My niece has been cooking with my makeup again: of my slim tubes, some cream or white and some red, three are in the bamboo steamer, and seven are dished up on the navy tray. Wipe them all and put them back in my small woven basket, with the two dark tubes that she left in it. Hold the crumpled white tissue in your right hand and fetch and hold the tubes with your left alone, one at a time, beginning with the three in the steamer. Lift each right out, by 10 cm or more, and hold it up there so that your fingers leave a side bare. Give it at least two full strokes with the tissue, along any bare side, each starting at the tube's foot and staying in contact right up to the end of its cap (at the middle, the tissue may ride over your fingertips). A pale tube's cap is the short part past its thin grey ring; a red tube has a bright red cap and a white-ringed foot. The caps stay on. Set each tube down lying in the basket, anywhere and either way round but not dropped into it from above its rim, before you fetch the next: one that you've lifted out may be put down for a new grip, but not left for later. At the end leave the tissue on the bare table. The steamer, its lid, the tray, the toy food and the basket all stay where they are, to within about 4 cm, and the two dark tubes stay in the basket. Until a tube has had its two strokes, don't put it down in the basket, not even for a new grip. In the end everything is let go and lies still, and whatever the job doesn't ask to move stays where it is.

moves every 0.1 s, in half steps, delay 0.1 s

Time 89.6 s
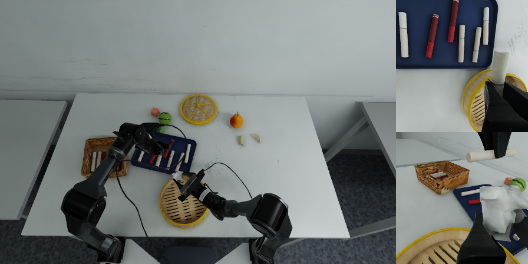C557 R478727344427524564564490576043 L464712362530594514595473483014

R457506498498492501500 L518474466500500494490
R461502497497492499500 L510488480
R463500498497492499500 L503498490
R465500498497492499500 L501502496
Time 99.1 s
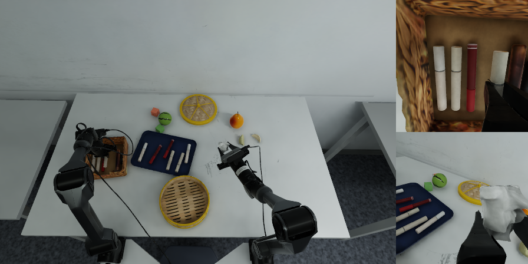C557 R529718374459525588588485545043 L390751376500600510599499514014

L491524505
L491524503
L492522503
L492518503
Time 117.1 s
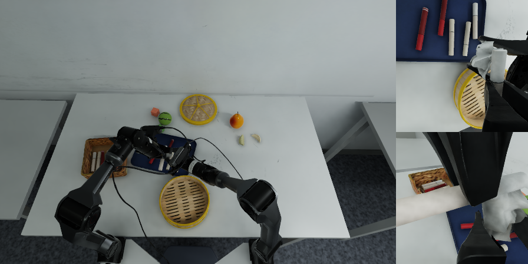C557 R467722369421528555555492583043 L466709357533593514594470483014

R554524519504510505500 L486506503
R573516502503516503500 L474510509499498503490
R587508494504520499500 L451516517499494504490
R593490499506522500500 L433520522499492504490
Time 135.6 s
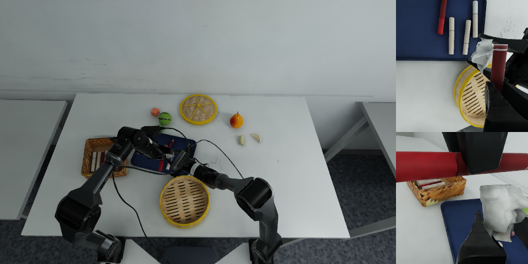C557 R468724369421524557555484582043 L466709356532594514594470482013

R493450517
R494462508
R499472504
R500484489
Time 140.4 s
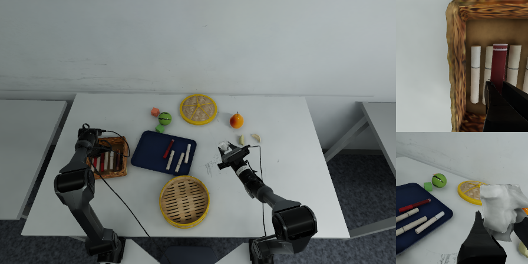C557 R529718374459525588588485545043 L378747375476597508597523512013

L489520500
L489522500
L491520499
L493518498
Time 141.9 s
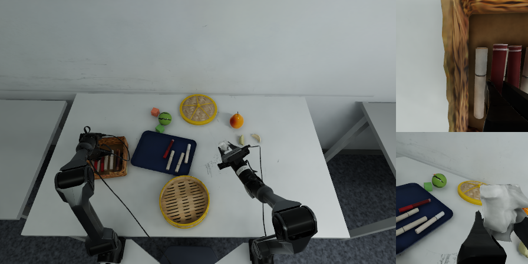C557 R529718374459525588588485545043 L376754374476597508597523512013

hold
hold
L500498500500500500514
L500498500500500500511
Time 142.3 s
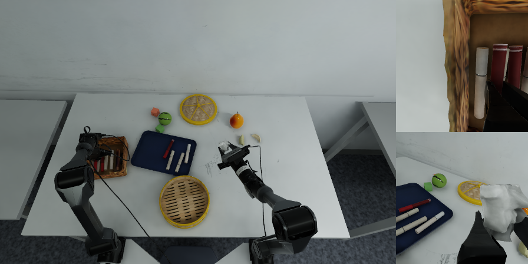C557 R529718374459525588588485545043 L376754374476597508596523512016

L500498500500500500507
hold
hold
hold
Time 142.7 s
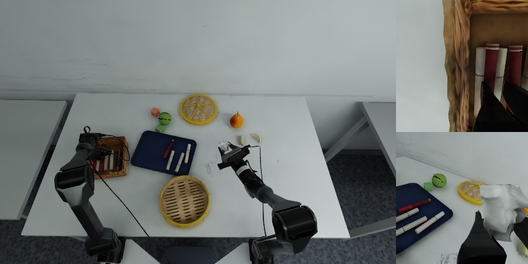C557 R529718374459525588588485545043 L376754374476597508596523512023

L505476496
L511452494
L527414492499502498500
L542390493499506496500
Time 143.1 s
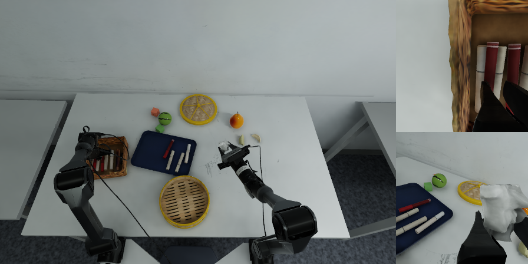C557 R529718374459525588588485545043 L376749373475596508596524514023

L566404502500512494500
L584432508499516492500
L567466508499512492500
L568486512499510492500
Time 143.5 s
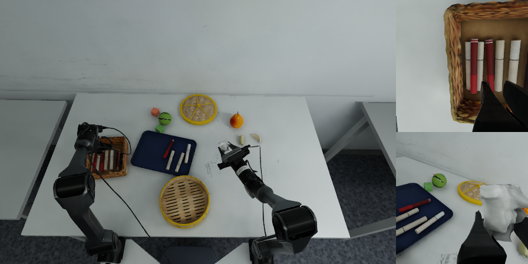C557 R529718374459525588588485545043 L386736374477597508597522508023

L574494516501512491500
L588496522501514491500
L593498524501514491500
L593500522501512491500
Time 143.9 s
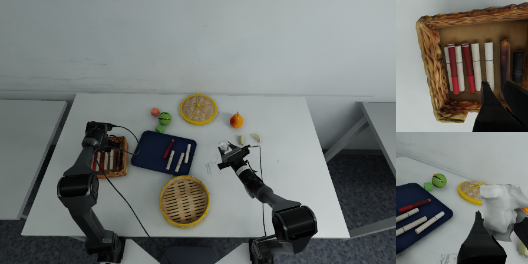C557 R529718374459525588588485545043 L397735377481597511598519501023

L592504520499512490500
L592508520497512491500
L592508520497512491500
L594508520497512491500
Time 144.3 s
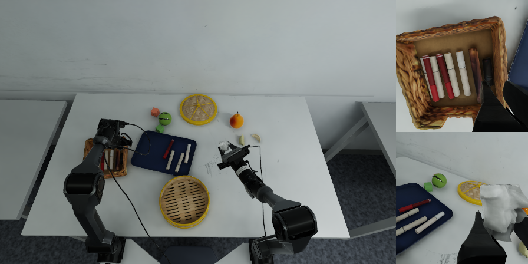C557 R529718374459525588588485545043 L410736381485598512598516493023

L594508520499512490500
L594508520499512490500
L593508518497512491500
L593508518497512491500
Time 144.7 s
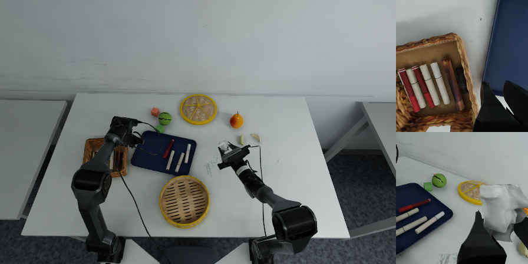C557 R529718374459525588588485545043 L424736385489599513598513487023

L593508518497512491500
L593506518497514491500
L593506516497514491500
L592508514497514491500
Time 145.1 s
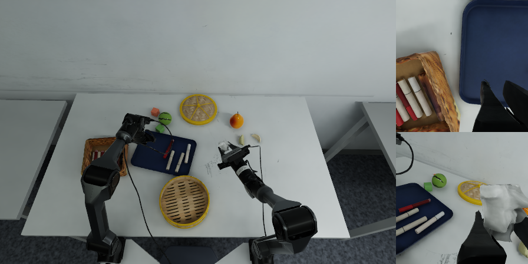C557 R529718374459525588588485545043 L437737389493599513597509479023

L594510513497514491500
L592518514497514491500
L589528513497512491500
L575540509497512492500
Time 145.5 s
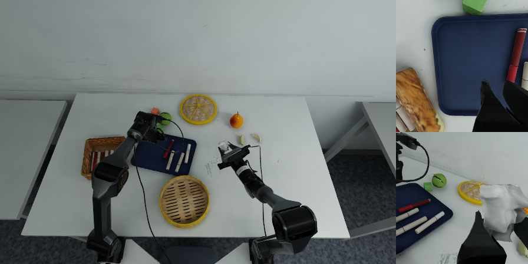C557 R529718374459525588588485545043 L450740392498599513596506472023

L561544504497510492500
L550542503497510492500
L538526506500508494500
L532522506500506494500
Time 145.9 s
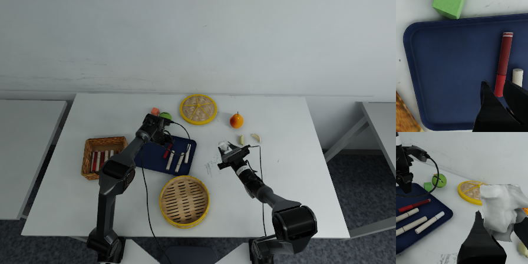C557 R529718374459525588588485545043 L457747392500599511595503469023

L529520504502506495500
L527522505502506495500
L526522501501506496500
L525524498
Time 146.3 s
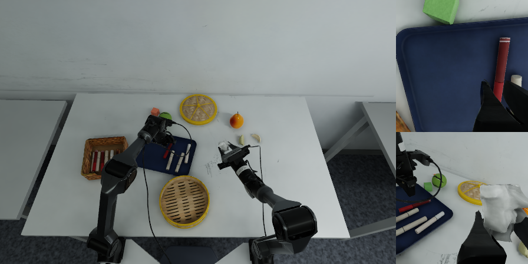C557 R529718374459525588588485545043 L458749394501599512595503468023

L524524496
L524524496
L524522496
L521516495
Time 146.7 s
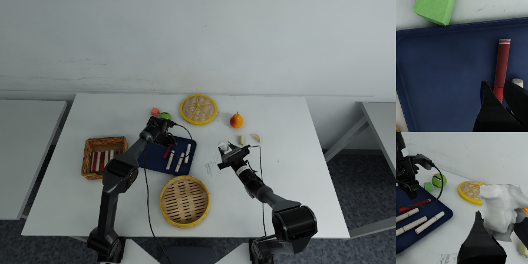C557 R529718374459525588588485545043 L460752394501599512594503467023

L519512493
L517508494
L515508495
L513508495
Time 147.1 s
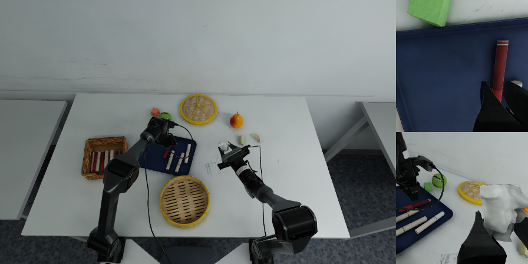C557 R529718374459525588588485545043 L461753394502599512594502467023

L508504497
hold
hold
hold
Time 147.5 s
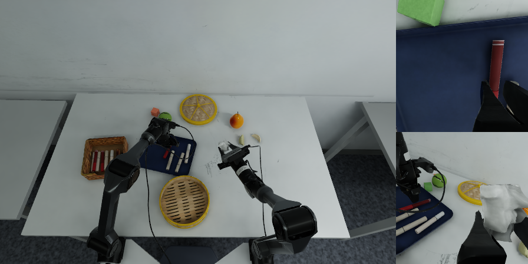C557 R529718374459525588588485545043 L462754393503599511594501466023

hold
L503506501
L507510502
L507508502
L508508504
L508508506
L506506506
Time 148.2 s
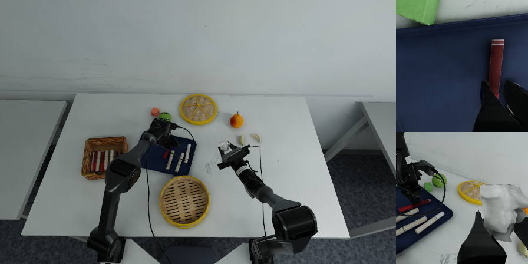C557 R529718374459525588588485545043 L463756393502599510594501465023

L505506509
L503506509
L503504509
L503506509
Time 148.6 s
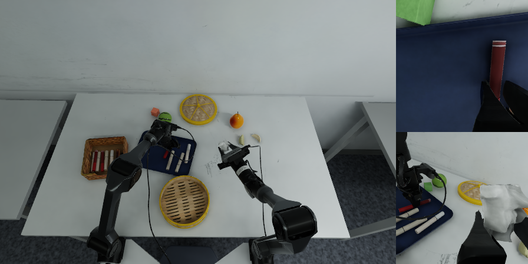C557 R529718374459525588588485545043 L463758393502599510594501465023

L503508508
L503504508
L502500506
hold
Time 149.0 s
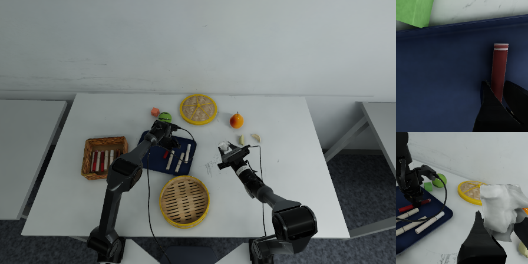C557 R529718374459525588588485545043 L464760394503599510594501465023

L501498504
L501498504
L501498502
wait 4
L500496500502500499477
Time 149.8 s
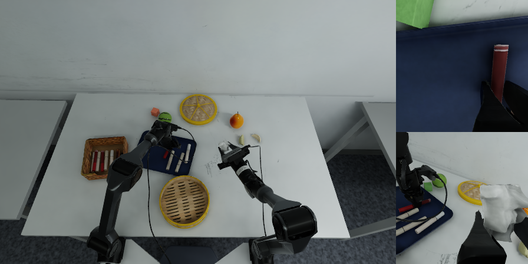C557 R529718374459525588588485545043 L464760394503599511594501466023

L500496500502500499477
R484504497500496500500 L499480498500500500488
R469506496502494499500 L498466494500500500488
R454510495502490499500 L497438491501498496488
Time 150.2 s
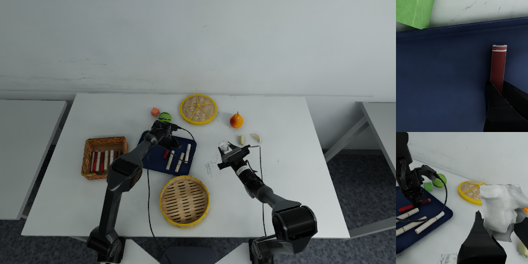C557 R528718373458525587587485546043 L464759394503599511594501466013

R441514496502486499500 L496414489499496492490
R444514497500486500500 L495408487500496489490
R442514497500486500500 L495406480500494487490
R442514497500488500500 L492408473498494488490
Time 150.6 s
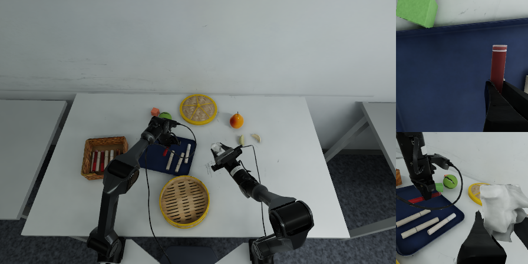C557 R519719373451525584583485553043 L465746392507599512594497467013

R444516497500488500500 L491416474498494488490
R441516496500486500500 L494424460497492486490
R437516495501486502500 L494428447497492486490
R443514495503488501500 L495442449498492488490
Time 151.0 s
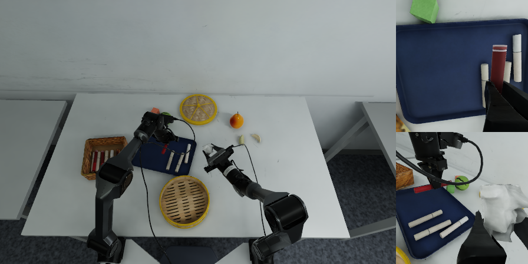C557 R509721372444525579579485560043 L465733387514598513595490470013

R436516493502486499500 L496450442496492489490
R430518493502484499500 L499454432495492487490
R447516495500488500500 L498468448497494491490
R445516494500486500500 L501464449498494488490
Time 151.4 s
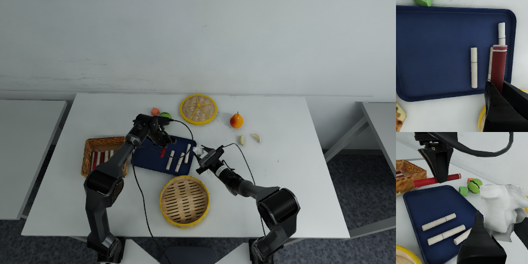C557 R499723370438524575573484566043 L464725377520597512595484475013

R434518494500484500500 L504460441500494487490
R447514495500488500500 L505468454500494489490
R440516492500486500500 L508462450500494489490
R432516494500484500500 L508458444500494487490
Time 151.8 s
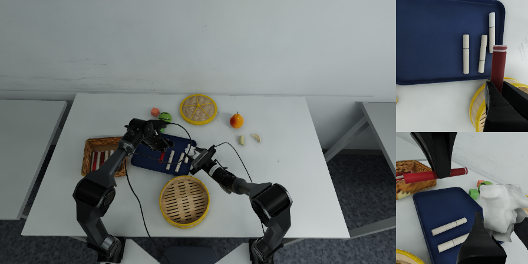C557 R491724370434524571569484570043 L465720369524596512595479478013

R443516495500486500500 L507466453499496490490
R446516496500486500500 L504462452499496490490
R447516500499486498500 L504462452499496490490
R447514500499486498500 L503462448497496491490
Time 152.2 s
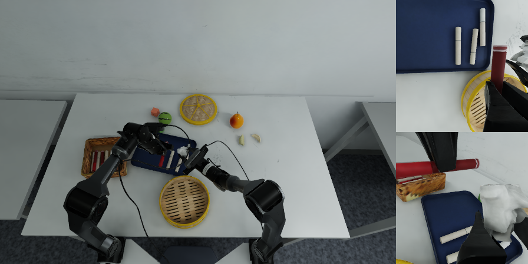C557 R482725371428523566564483575043 L465713362530594514594473481013

R459516498497490499500 L502472459497498492490
R465512498497490497500 L501486474496498495490
R467508497497492497500 L501496485
R470506498497492497500 L500500489
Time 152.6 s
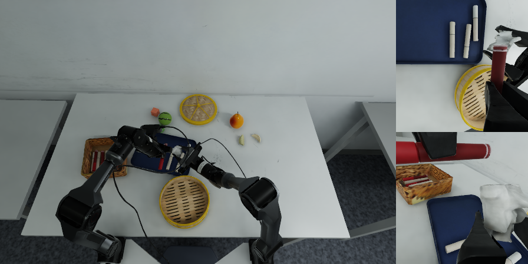C557 R476725372425523562560483578043 L466709358533593515594470482013

R473506497497492499500 L499500490
R475508496497492499500 L499500490
R477510495497494499500 L499500492
R478510497497494497500
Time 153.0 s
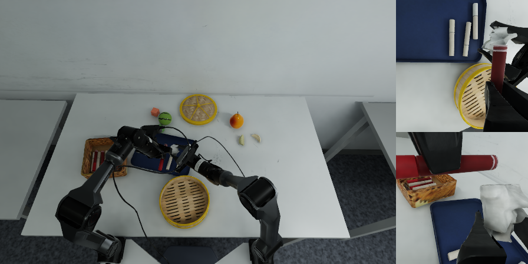C557 R473724372423522560557483580043 L466709357533593514594470483013

R478510497497494497500
R482510496497496497500
R487512494
R492514494
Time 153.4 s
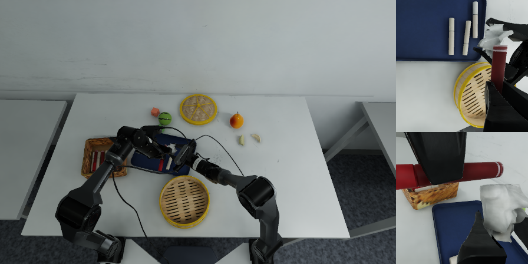C557 R471723372422523558556483581043 L466709357533594513594470483013

R494514496
R494514496
R495512498
R497506499
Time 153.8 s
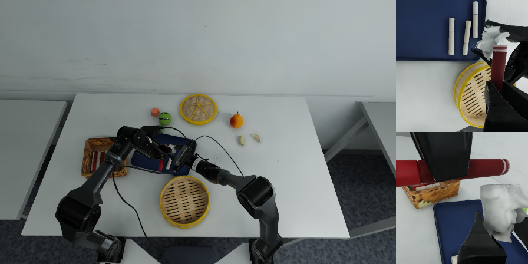C557 R470724371422524558555483582043 L466709357533594513594470483013

hold
hold
hold
R492472501
R485444499
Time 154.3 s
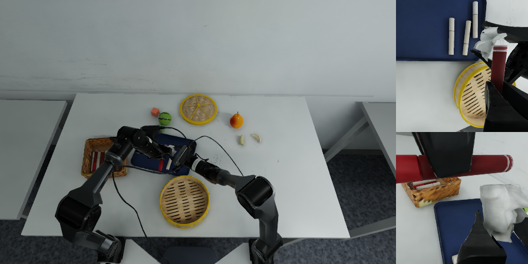C557 R470725372422525558555484582043 L466709357533594513594470483013

R487452500
R495466498
R499482485
R498486475
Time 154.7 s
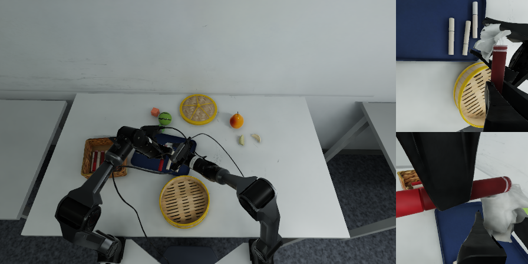C557 R468721372422526557555484582043 L466709357533593514594470483013

R494488453
R492488437
R490488425505500502500
R491486422506500504500
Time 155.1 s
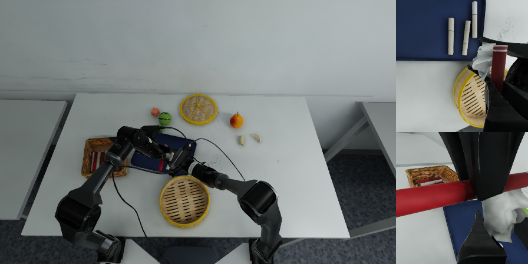C557 R466722362422528556554484583043 L466709357533593514594469483013

R491486422506502504500
R491484422506502506500
R492484424506502506500
R494482424506502506500
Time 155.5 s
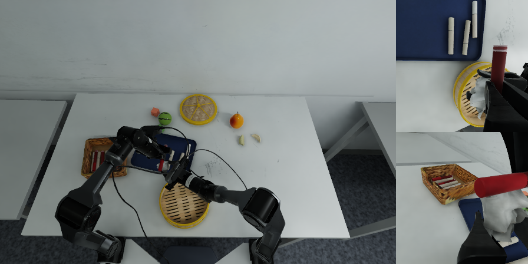C557 R464723348422528556554484583043 L466709356533593513594469483013

R503504448506502506500
R513528472506502504500
R520534501506500504500
R523540522
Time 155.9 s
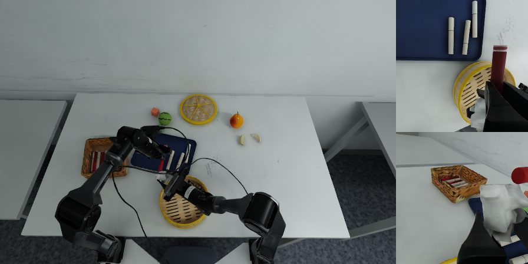C557 R464726341422525557554483582043 L466709356533593513594469483013

R520522550
R518504570
R514492569
R514490574
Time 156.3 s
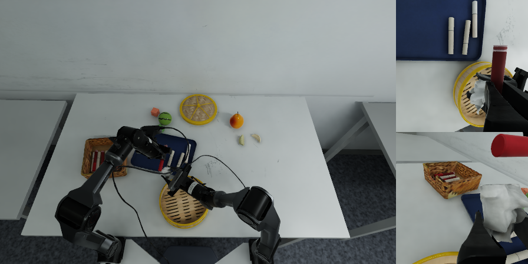C557 R467728351422524557555483582043 L466709356533593513594469483013

R515494578
R515498573
R511486573
R508474571
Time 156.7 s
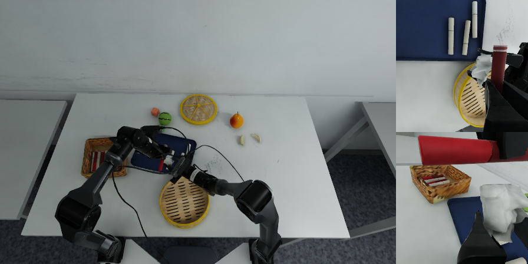C557 R468727363421524557555484582043 L466709357533593513594469483013

R505476556
R499462534
R493450517
R494462508
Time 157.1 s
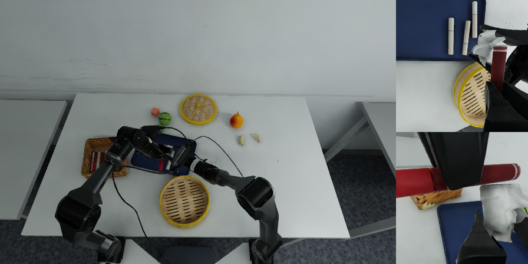C557 R468722371421525557554484582043 L466709357533593513594469483013

R501472504
R500484489
R500486477
R497490455
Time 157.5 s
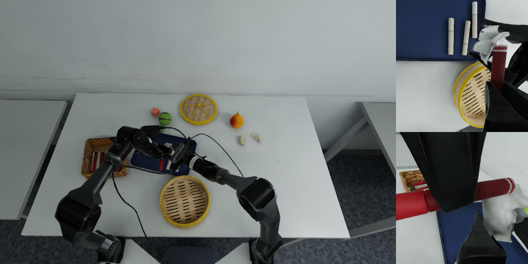C557 R467721370422526557554484582043 L466709357533593514594469483013

R494490436
R490486425505500502500
R490484423506502504500
R492486424506502504500
